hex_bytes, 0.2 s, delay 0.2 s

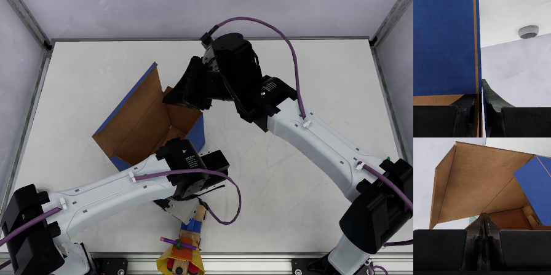R -91 590 374, -82 42 38, 51 84 17, 0. L -168 687 224, -47 85 25, -52 -4 -85, 3. Camera 869, -1 91 42, 100 1 0

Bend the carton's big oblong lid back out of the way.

8247BA8E18117E77E1FFF80A7E97F783482D7D8FFF
